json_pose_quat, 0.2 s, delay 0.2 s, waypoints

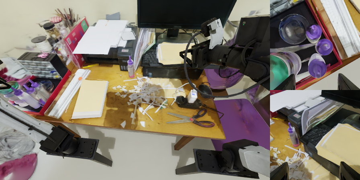R 320 -149 284, 71 60 -36, 64 -77 -1, 63. L 185 610 202, 38 -23 -90, -50 -87 1, 51. Camera -83 0 562, 59 10 -80, 10 -99 -5
{"right": {"position": [0.320, -0.149, 0.284], "rotation": [0.197, -0.777, -0.278, -0.529], "gripper": 0.063}, "left": {"position": [0.185, 0.610, 0.202], "rotation": [0.064, 0.941, -0.249, 0.218], "gripper": 0.051}}

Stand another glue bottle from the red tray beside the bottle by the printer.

{"right": {"rotation": [0.193, -0.776, -0.281, -0.531], "gripper": 0.064}, "left": {"position": [0.182, 0.602, 0.141], "rotation": [0.062, 0.943, -0.248, 0.213], "gripper": 0.052}}
